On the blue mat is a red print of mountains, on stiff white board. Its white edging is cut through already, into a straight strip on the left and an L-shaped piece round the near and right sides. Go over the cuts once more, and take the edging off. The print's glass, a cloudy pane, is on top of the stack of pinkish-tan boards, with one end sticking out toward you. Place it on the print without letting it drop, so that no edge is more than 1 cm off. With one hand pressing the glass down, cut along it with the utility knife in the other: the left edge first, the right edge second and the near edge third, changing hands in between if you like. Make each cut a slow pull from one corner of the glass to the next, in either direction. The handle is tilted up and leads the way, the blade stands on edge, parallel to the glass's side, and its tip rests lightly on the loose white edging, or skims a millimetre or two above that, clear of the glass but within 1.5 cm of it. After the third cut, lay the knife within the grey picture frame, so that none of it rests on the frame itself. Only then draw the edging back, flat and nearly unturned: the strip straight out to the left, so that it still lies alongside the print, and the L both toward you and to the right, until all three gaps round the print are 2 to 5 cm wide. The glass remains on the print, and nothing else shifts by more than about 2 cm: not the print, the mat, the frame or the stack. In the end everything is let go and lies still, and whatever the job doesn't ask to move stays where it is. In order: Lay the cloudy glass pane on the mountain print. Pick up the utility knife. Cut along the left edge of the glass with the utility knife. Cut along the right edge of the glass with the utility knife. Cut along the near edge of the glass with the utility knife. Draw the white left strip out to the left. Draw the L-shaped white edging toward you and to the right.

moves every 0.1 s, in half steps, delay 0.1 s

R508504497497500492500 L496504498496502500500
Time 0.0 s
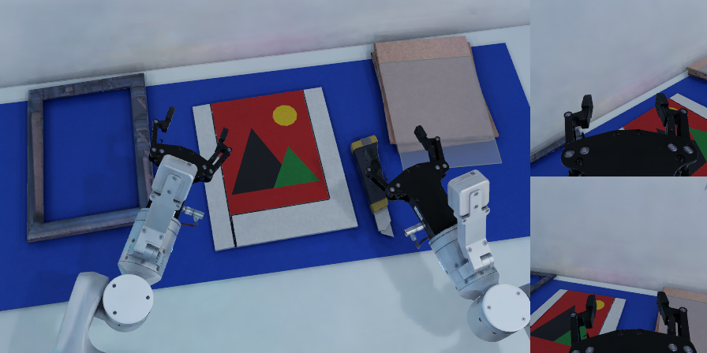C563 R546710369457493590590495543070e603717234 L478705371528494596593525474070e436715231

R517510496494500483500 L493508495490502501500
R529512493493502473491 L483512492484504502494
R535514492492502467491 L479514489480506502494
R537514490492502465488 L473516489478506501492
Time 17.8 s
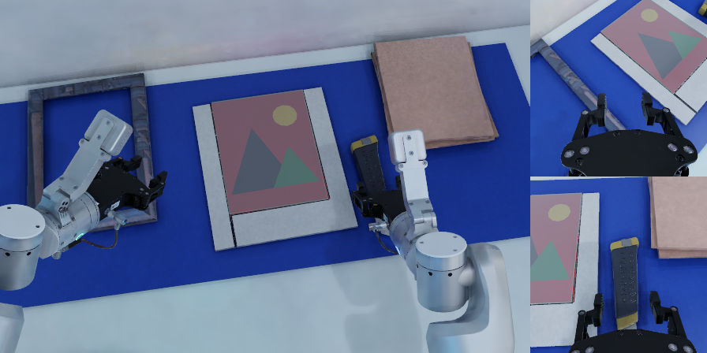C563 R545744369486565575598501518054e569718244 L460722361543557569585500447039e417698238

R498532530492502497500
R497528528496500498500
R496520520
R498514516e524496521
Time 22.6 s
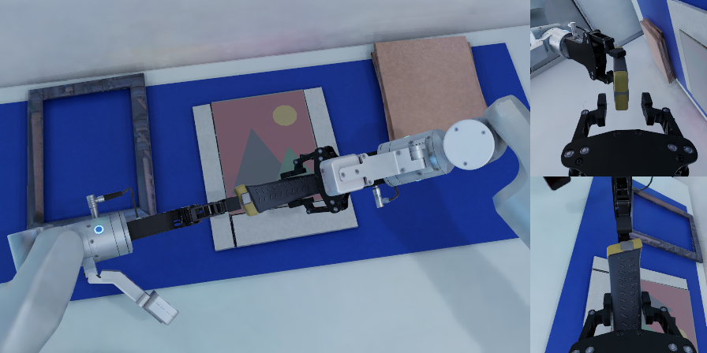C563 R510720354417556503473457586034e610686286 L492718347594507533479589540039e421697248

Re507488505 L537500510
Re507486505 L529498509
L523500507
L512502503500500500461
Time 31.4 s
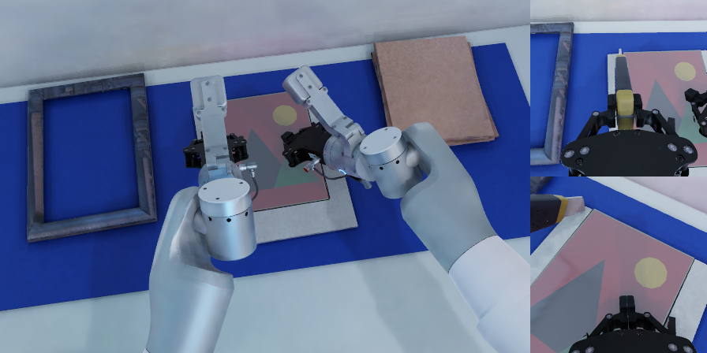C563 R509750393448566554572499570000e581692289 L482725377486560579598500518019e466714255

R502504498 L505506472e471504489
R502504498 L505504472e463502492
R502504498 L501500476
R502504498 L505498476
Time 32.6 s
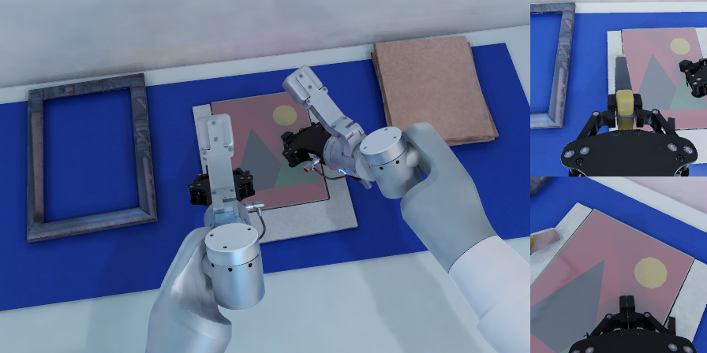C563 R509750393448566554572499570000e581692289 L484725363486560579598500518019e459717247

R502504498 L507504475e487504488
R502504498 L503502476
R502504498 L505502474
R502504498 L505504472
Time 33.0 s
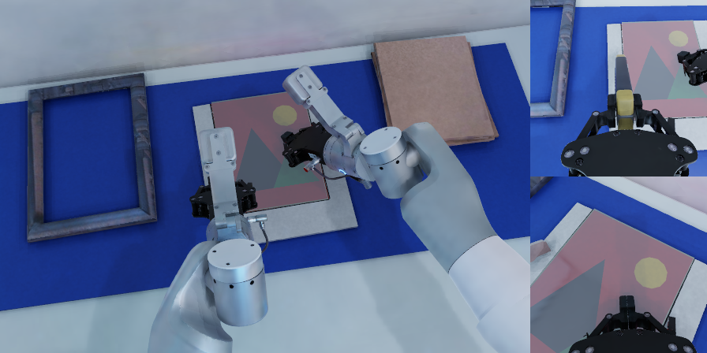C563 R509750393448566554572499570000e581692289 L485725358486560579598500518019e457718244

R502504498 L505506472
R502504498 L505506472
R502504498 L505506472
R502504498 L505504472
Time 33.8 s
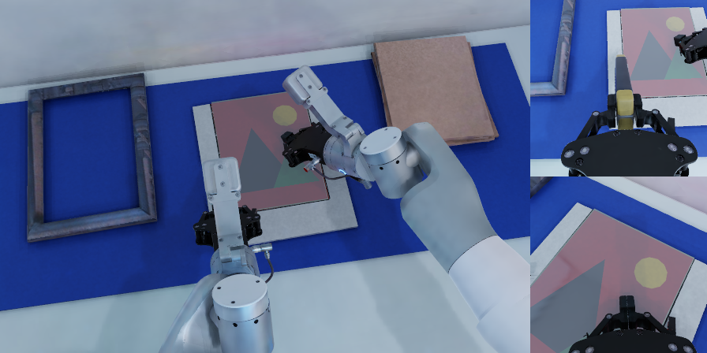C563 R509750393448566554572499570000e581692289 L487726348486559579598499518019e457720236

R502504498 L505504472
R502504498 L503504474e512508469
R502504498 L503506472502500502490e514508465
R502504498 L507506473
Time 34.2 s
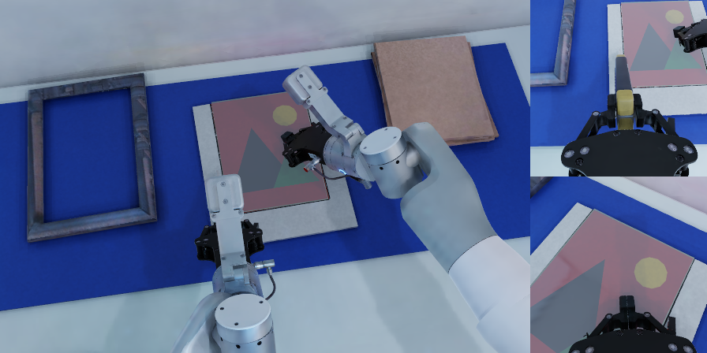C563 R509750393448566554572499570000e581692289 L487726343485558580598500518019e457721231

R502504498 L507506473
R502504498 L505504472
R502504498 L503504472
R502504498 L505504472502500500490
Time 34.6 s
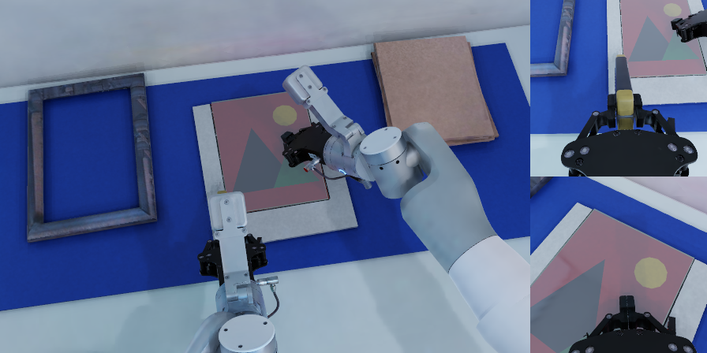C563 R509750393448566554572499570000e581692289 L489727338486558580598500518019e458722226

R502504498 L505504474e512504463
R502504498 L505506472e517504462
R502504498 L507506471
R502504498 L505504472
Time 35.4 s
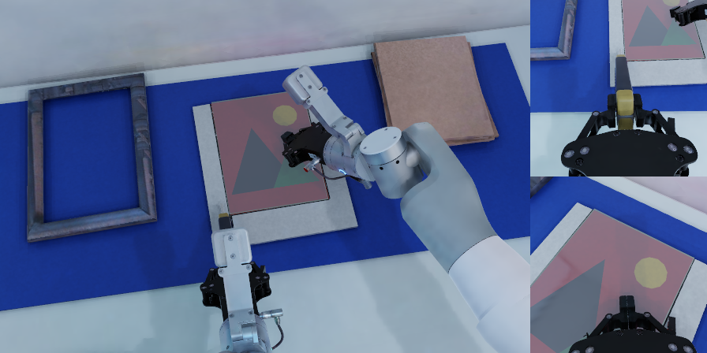C563 R509750393448566554572499570000e581692289 L489727329484555582598501519019e458723216

R502504498 L514498487
R502504498 L500500500500500500490
R502504498 L500500500
R502504498 L506508501
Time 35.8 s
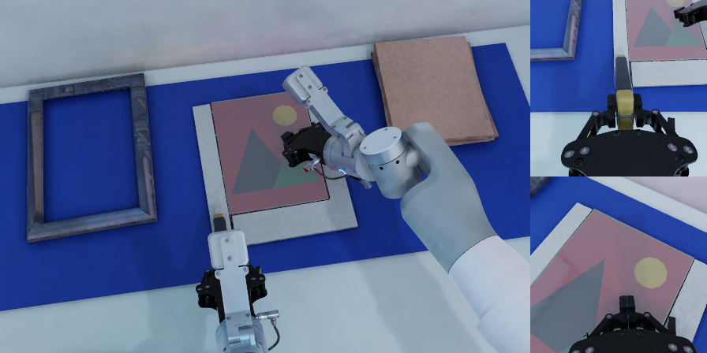C563 R509750393448566554572499570000e581692289 L488727329484555582598501519019e458723215

R502504498 L504510500
R502504498 L498510500
R502504498 L498504500
R502504498
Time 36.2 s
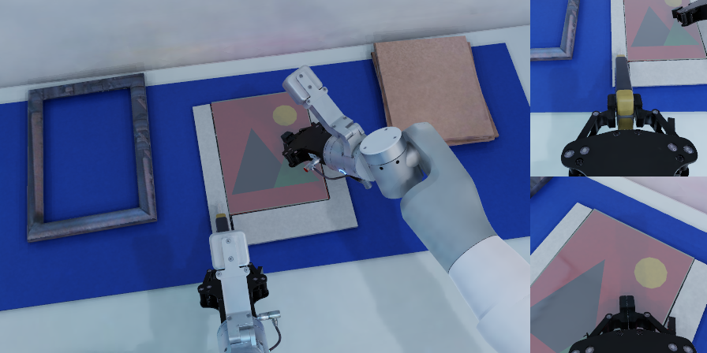C563 R509750393448566554572499570000e581692289 L489728329484555582598500519019e458723216

R502504498
R502504498 L499496512
R502504498 L495490524
R502504498 L492482549
R502504498 L488480567e529502558
R502504498 L487482575498500500490e526498568
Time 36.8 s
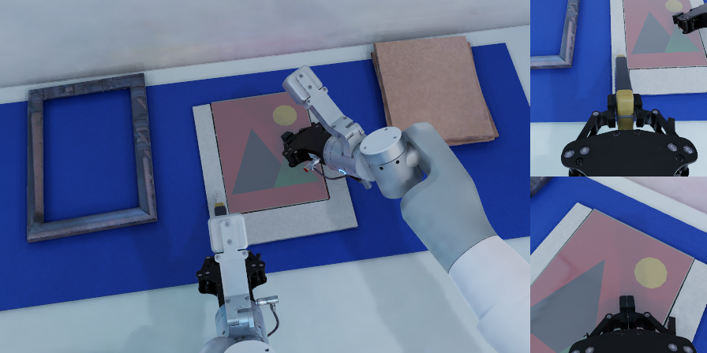C563 R509750393448566554572499570000e581692289 L488726335484556581598501518019e459723221

R502504498 L485486575
R502504498 L488486565
R502504498 L488488565498498498490
R502504498 L490492571
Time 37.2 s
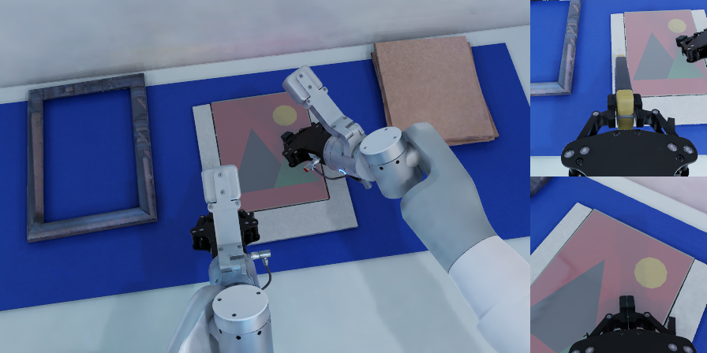C563 R509750393448566554572499570000e581692289 L486724349484557581598501518019e462721233

R502504498 L487490573498500500490e483478573
R502504498 L488492571e475472572
R502504498 L483488575498500502490
R502504498 L490490571
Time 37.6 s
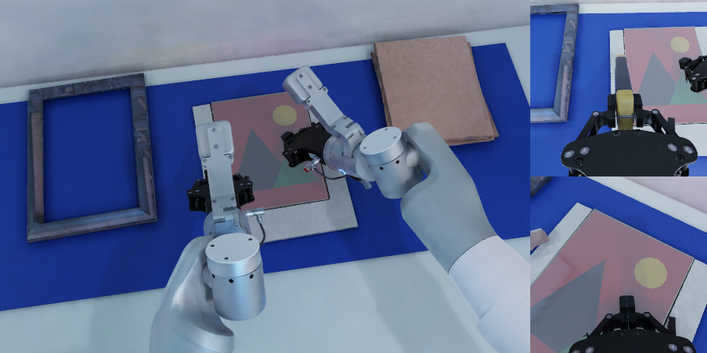C563 R509750393448566554572499570000e581692289 L483724364485559579598501518019e460717247

R502504498 L490492565
R502504498 L491496555498500498490e478468552
R502504498 L490498547e475468545
R502504498 L488494537
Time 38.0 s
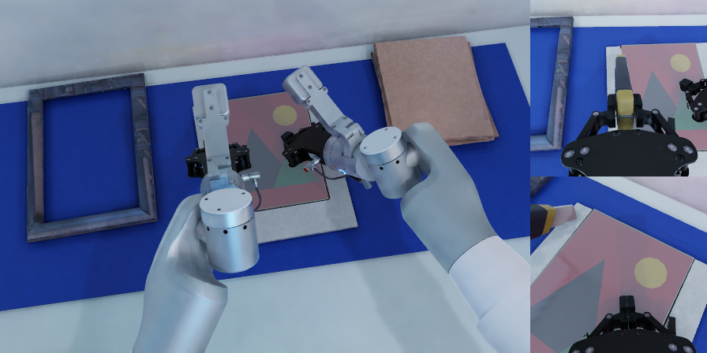C563 R509750393448566554572499570000e581692289 L482723374486561578598500518019e459712256

R502504498 L495500528
R502504498 L499504522
R502504498 L498504520e484482520
R502504498 L498502518e482482520
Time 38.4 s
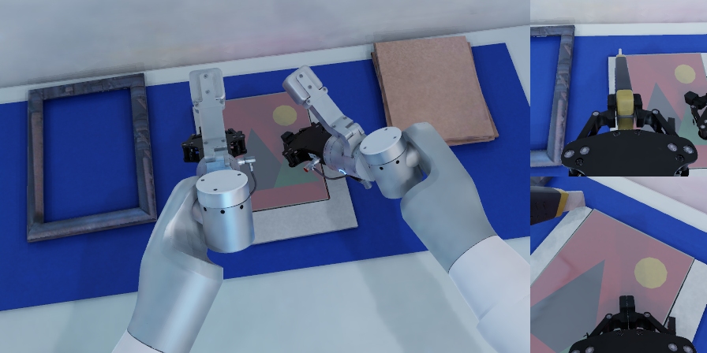C563 R509750393448566554572499570000e581692289 L481724379486561578598500518019e457709260

R502504498 L492500515
R502504498 L497504510
R502504498 L500510504
R502504498 L500510502
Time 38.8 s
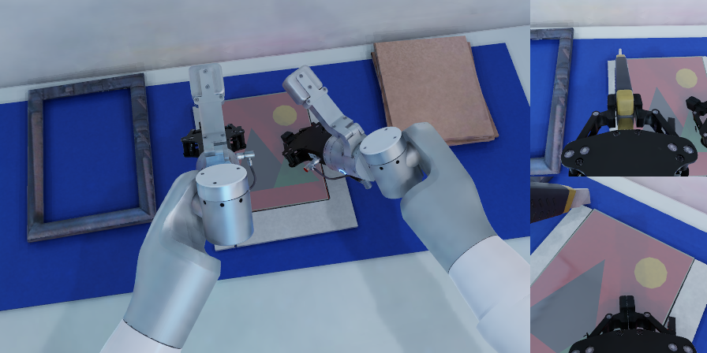C563 R509750393448566554572499570000e581692289 L481725382486560578598500518019e455707262

R502504498 L500506502
R502504498 Le493494505
R502504498 Le493494505
R502504498
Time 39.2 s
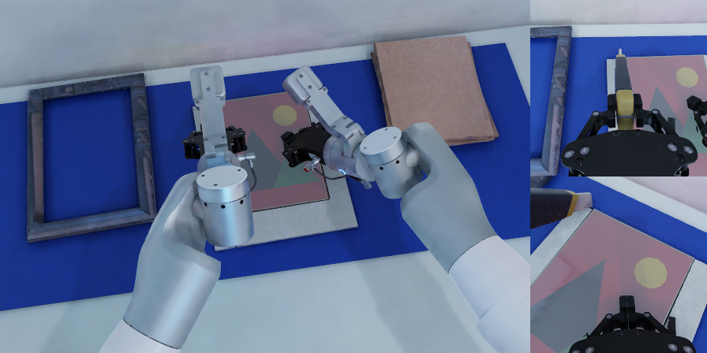C563 R509750393448566554572499570000e581692289 L481726382486561578598500518019e454707262

R502504498
R502504498
R502504498
R502504498
R502504498
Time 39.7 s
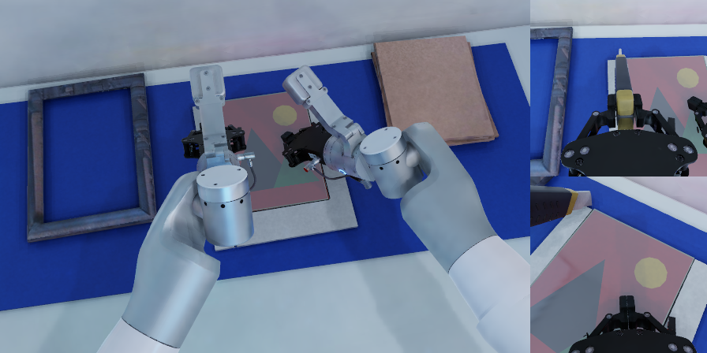C563 R509750393448566554572499570000e581692289 L481726382486560578598500518019e454706263

R502504498
R502504498
R502504498
R502504498
R502504498 L500500498498498500490
R502504498
R502504498
R502504498 L503500494e490498499
R502504498 L503500488e489500495
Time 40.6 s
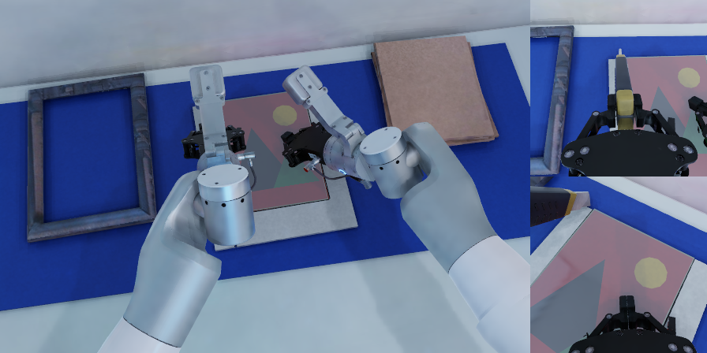C563 R509750393448566554572499570000e581692289 L481726382485561578598500519019e454706263

R502504498 L500498482
R502504498 L505498476
R502504498 L505504472
R502504498 L505504472
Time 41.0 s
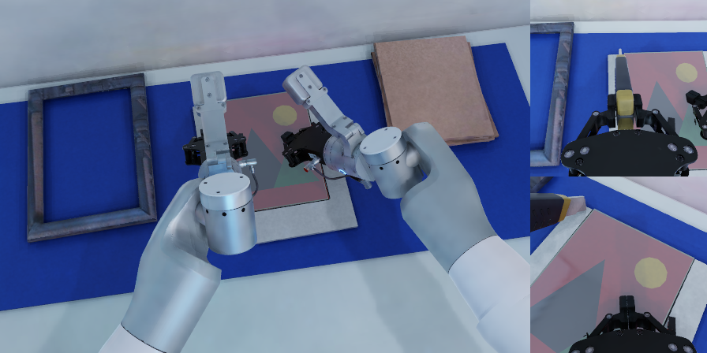C563 R509750393448566554572499570000e581692289 L481726378485561578598500519019e452707261

R502504498 L503502474
R502504498 L503502474
R502504498 L503502474
R502504498 L503502472
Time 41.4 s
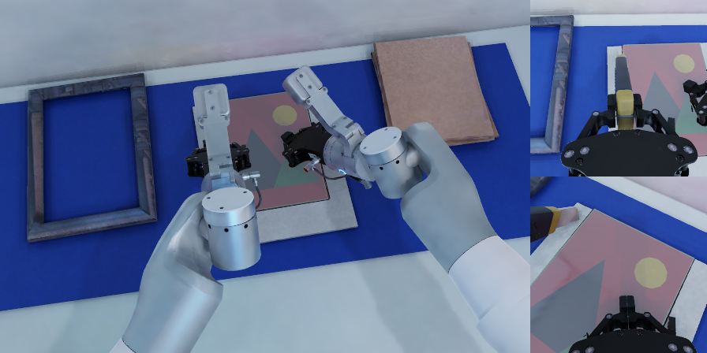C563 R509750393448566554572499570000e581692289 L482726374485561578598500518019e452709258

R502504498 L501502472
R502504498 L501502474
R502504498 L501502474
R502504498 L503502474e513518475
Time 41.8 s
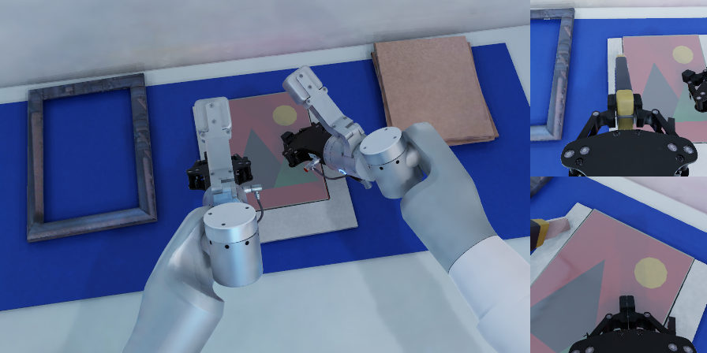C563 R509750393448566554572499570000e581692289 L483726369485561578598500518019e452712254

R502504498 L503502474e515518474
R502504498 L507502473
R502504498 L505500472
R502504498 L505500474
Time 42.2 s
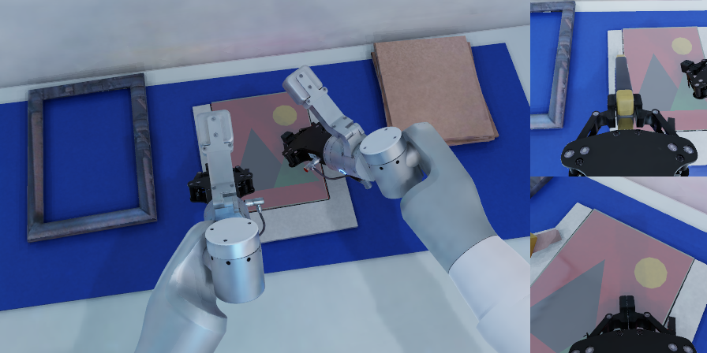C563 R509750393448566554572499570000e581692289 L484726364485561578598500518019e453714250

R502504498 L503502474
R502504498 L503502474
R502504498 L503502472
R502504498 L503502472e515514474
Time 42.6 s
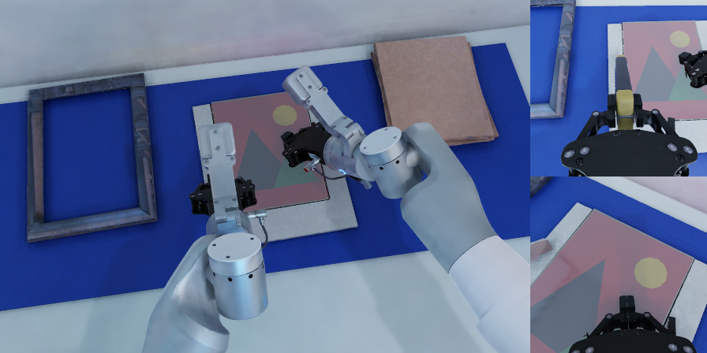C563 R509750393448566554572499570000e581692289 L485725359485561578598500519019e454716247

R502504498 L503502472e515514472
R502504498 L505502472
R502504498 L503502474500500498490
R502504498 L501502474
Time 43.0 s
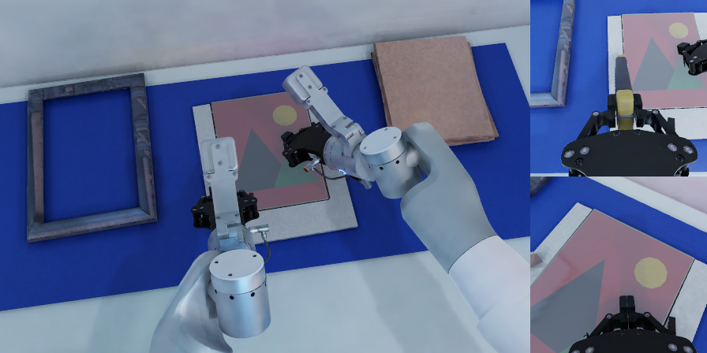C563 R509750393448566554572499570000e581692289 L486726354486561578598500518019e455718243

R502504498 L497502471502502500490
R502504498 L497502471
R502504498 L499502472500502500490e506510466
R502504498 L501502472e512512467
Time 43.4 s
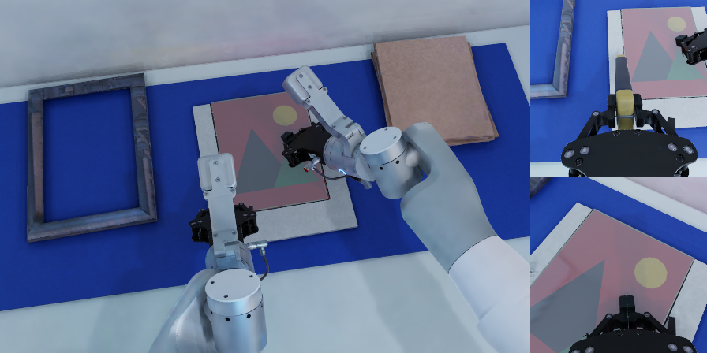C563 R509750393448566554572499570000e581692289 L486726349487560579599499517019e454719238

R502504498 L503502472500502496490
R502504498 L501502472
R502504498 L497502471
R502504498 L497502471500502500490
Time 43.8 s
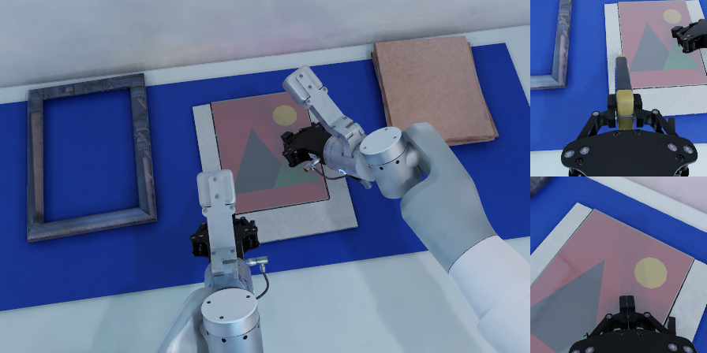C563 R509750393448566554572499570000e581692289 L486726344489560579599498515019e454721232

R502504498 L499502472
R502504498 L499502474502502498490e506506464
R502504498 L501502472e510506463
R502504498 L500506470
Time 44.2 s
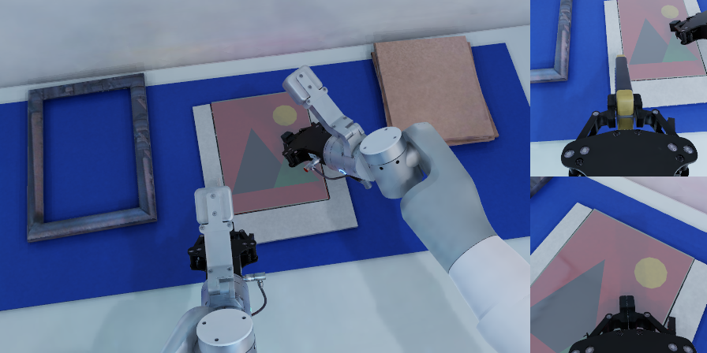C563 R509750393448566554572499570000e581692289 L486726339491559580599497513019e453721227

R502504498 L499502472500502500490
R502504498 L499502474
R502504498 L501502472500502498490
R502504498 L501502472
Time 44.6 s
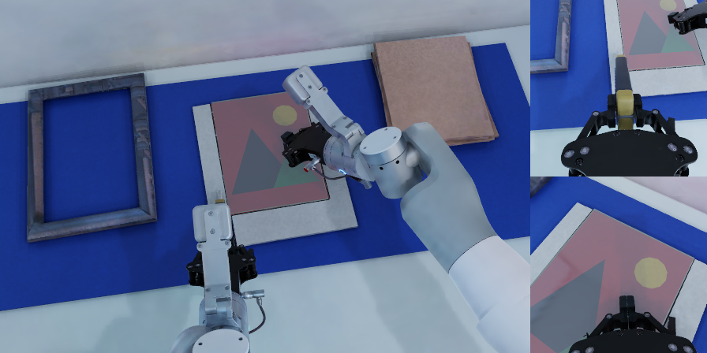C563 R509750393448566554572499570000e581692289 L487726334493558581599496512019e452721221

R502504498 L499502472e502500466
R502504498 L499502472500502500490e502500466
R502504498 L501502474
R502504498 L497502475500502498490
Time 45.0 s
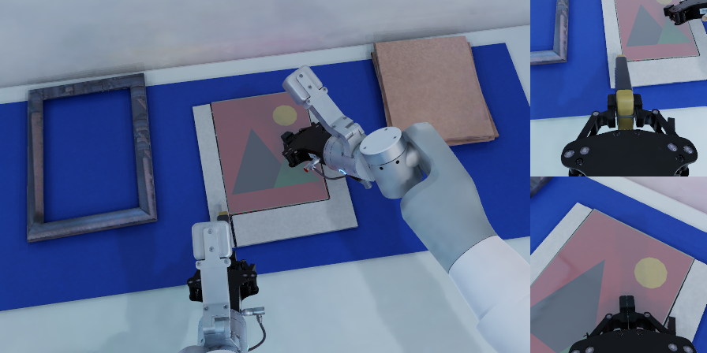C563 R509750393448566554572499570000e581692289 L487726329494558581599495511019e451721216

R502504498 L498502486
R502504498 L495498491
R502504498 L496490496
R502504498 L496482496
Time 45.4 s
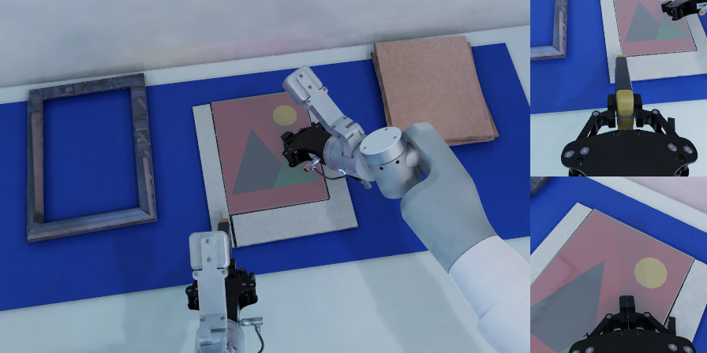C563 R509750393448566554572499570000e581692289 L487726327496558581599494509019e450721214

R502504498 L498476498
R502504498 L498482500e522506501
R502504498 L498490502e516504498
R502504498
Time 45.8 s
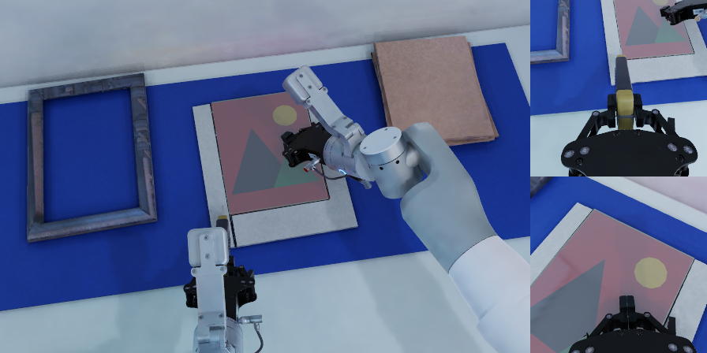C563 R509750393448566554572499570000e581692289 L487723327496558581599494509019e452721214

R502504498
R502504498
R502504498
R502504498
R502504498
R504488496 L500496500
R507470493 L500494500
R511452491497506506500 L509490513502502500490
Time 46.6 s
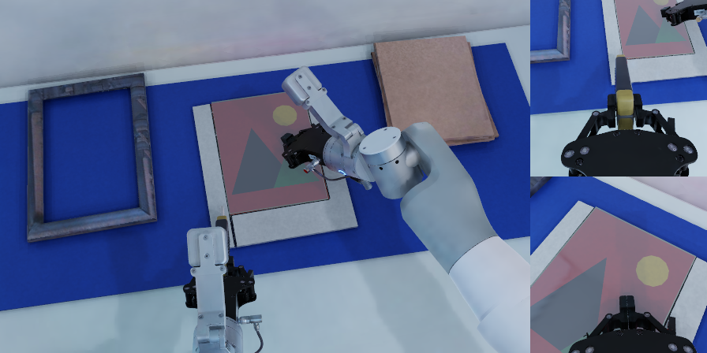C563 R510750392449567553572499570000e582693288 L487722326495558581599495510019e454722214

R511438493497510512500 L515488524504504498490
R516440486492514519514 L522492533504504498490
R518444482489520527509 L524494533504504498490
R523454477484528534512 L528494539504506498490
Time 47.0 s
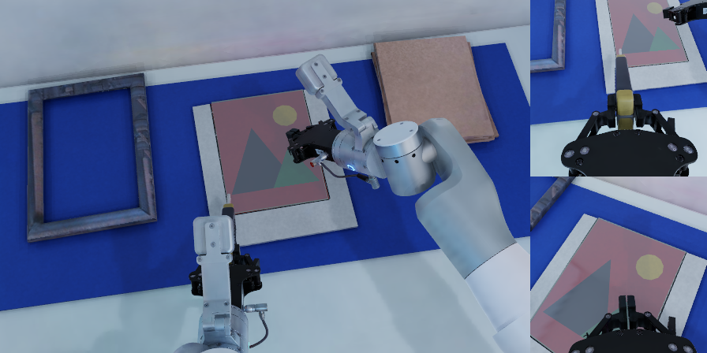C563 R512740388447566553576510564005e586696285 L489721331497557582599494508019e454722218

R521462472479532538505 L529494544506508497490
R522464470479532540511 L532496550506508497490
R520462470479532542509 L532500552506506499490
R524462471479532542513 L534500554506506499490
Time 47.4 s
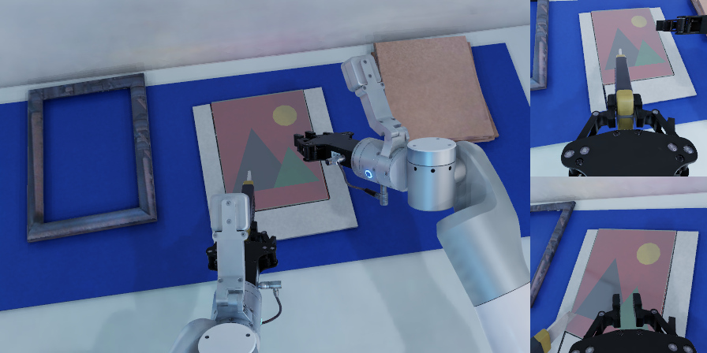C563 R516734383443560556582539543017e585705275 L495720340502553585600491503019e454722226

R524462471479534540509e474536443 L534502552506508499490e486490549
R524462471479534540513e474530445 L534500552508508497490e486488549
R525464473479532538509 L532502554508508499490
R525464473479534540513 L532502552506508499490
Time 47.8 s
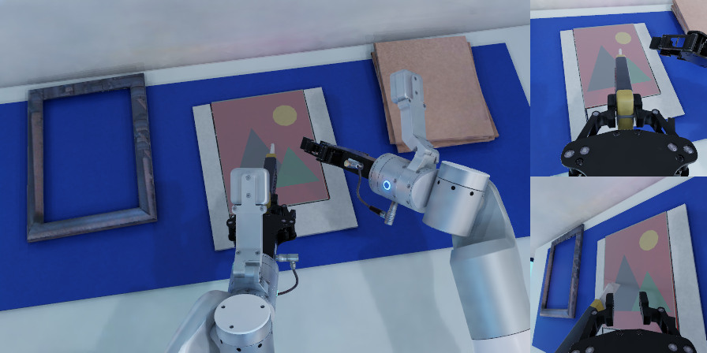C563 R520727376440553560574565516031e579713263 L502720350508549587599489497019e454720235

R526462471479534542508 L532500552506508499490
R525464473479534542512e466514450 L529498548506506499490
R525468475479534540509e481512454 L525500543504506498490
R522484482478532536510 L524500535504506498490
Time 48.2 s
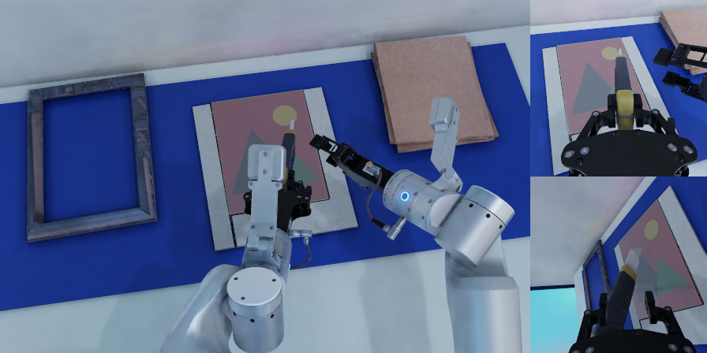C563 R523721370440546566552585489045e568716253 L508720360513545588599488492019e454718242

R511488491477532538506 L521500531504504498490
R505500505480532536500e507508477 L517500524
R497510512480530534500e514506484 L514500522502504500490
R494518513483524528500 L509498513e490492515
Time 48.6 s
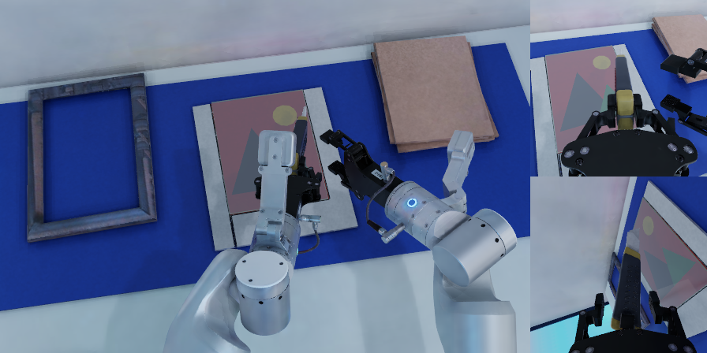C563 R524720370445541573519591463053e566717247 L512720365516543589598487488019e455716246

R494516513485520522500 L501500506
R497506510492512513500e506502501
R500500504e512502501
R506498503
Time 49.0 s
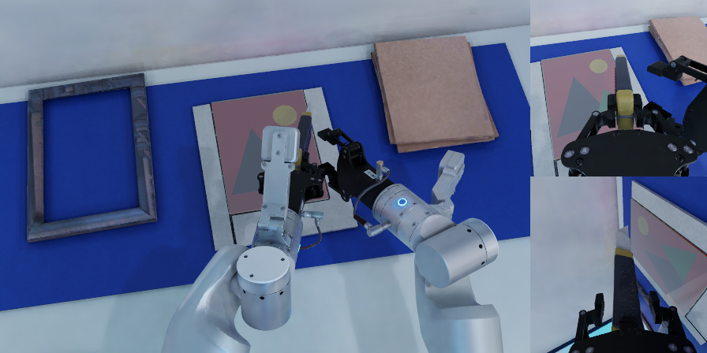C563 R523722371447540575507590456053e566718246 L513720366517543589598487488019e454716248

R506496503
R506496503
R506496503
R506496503
R504498502
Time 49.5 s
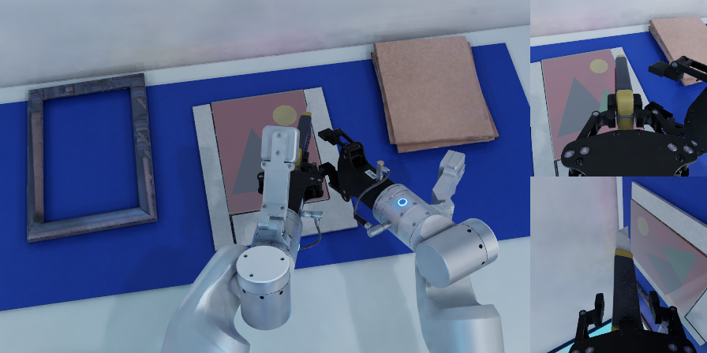C563 R523722371447540575507590457053e566718246 L513720366517543589598487488019e454716248

hold
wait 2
R491506509
R482512518500498502500
R471518527e528496534
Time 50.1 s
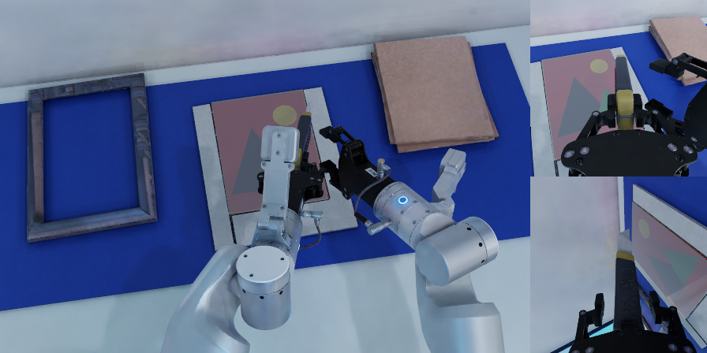C563 R523723373448540575506590457053e567718247 L513720366516543589598487488019e454716248

R466520532e538494541
R472522529498496496500
R471518527
R477512523
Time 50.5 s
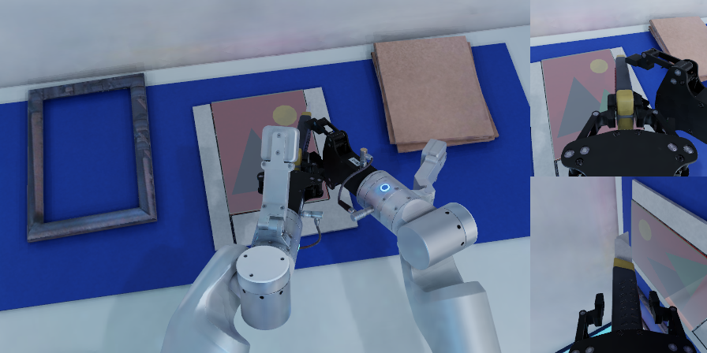C563 R517727380446540574507590456053e572716254 L513720366516543589598487488019e454716248

R482510516e533494526
R489506507500498502460e536496518
R498506502500498496460
R496502500500500498460
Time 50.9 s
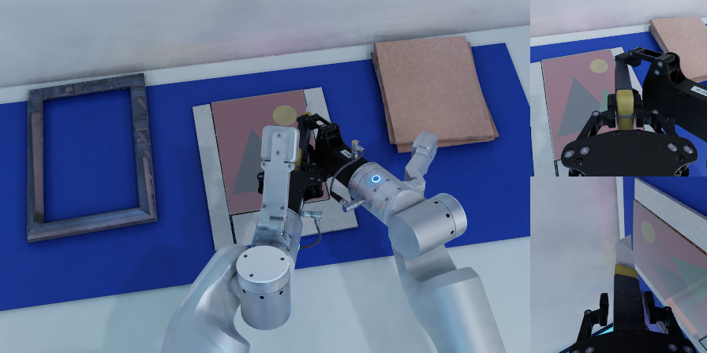C563 R516728382446540574506589456034e575715258 L513720366516543589598487488019e454716248

R494500497500498500466
R496500498500498500466
R494500497500498500466
R496500498 L500500500500500500520
R496500500 L500500500500500500520
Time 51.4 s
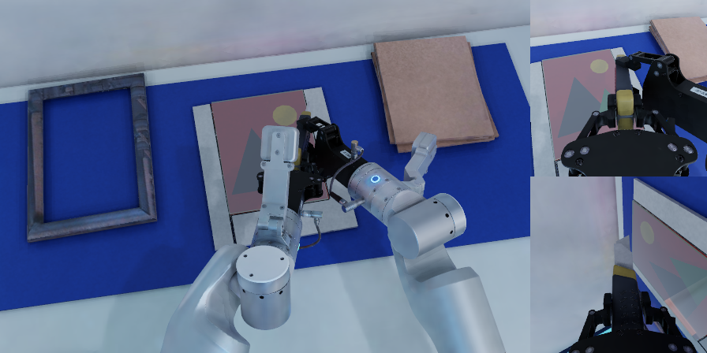C563 R516728382446540574506589456034e575715258 L512720366516543589598487488019e454716248

L500500500500500500517
L500500500500500500505
hold
hold
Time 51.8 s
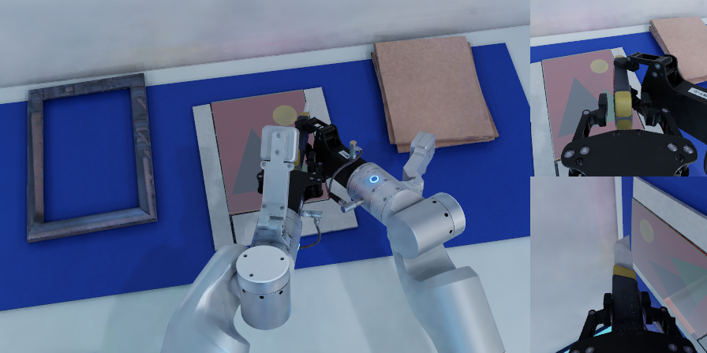C563 R515728382446541573507589456034e575715258 L512720366516543589598487488037e454716247

hold
R501502506 L497488475
R503504510 L493478453
R503506512e530494518 L491474443e478508467
R504506515e538492521 L489474442e478508465
R507506513 L480488461
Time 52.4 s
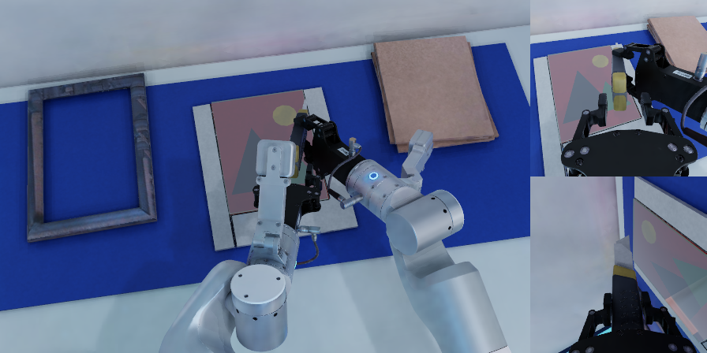C563 R515729383445540573506589456034e577715260 L511716358516543589599488488038e451717244

R503502508 L474504483498502502500
R504502517496494500490 L458516495494504503500
R507504529492490501490e529474548 L452514494493506505500
R513502540492490501490e531466560 L449520506493506507500
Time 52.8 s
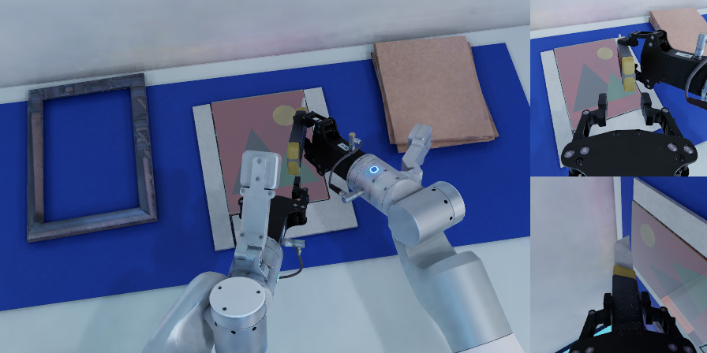C563 R515730386443542571507588454034e580712264 L505716354518545587598489485038e446716240

R515502542494490497490 L456528515491506507500
R508502537492490499490 L464538536489508509489
R508502533492492499490 L472546549489508509489
R507500523 L481532540491504507492
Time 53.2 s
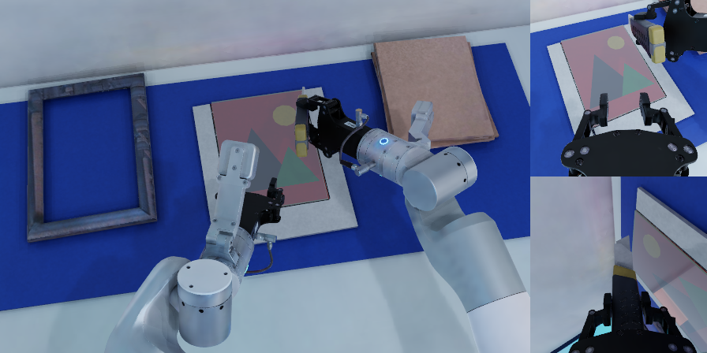C563 R516731393438545564511586450034e583706275 L498723358521552583598493480032e440713242

R508502519498496500490 L491534539491506507487
R506504519496494502490e510472531 L498540548491508507488
R507504523494494499490e510468535 L493546556491508509492
R510504521496494498490 L497546556491508507489
